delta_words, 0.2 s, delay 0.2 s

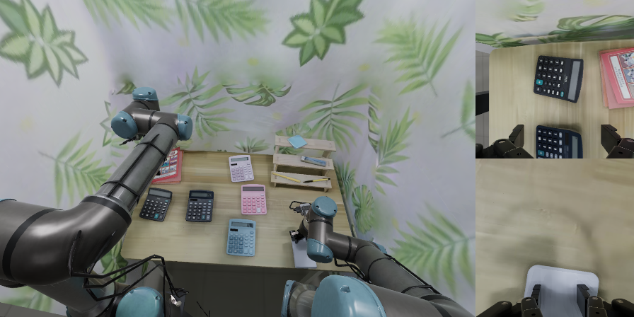R 296 966 348, 0 100 1, 99 0 14, 45. L -295 742 557, -1 98 -22, 4 22 98, 88. Camera 986, 2 77 63, 100 -2 0

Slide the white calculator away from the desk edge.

R left 1 near 8 tipaway 0 close 1 L right 0 tipaway 0 close 1
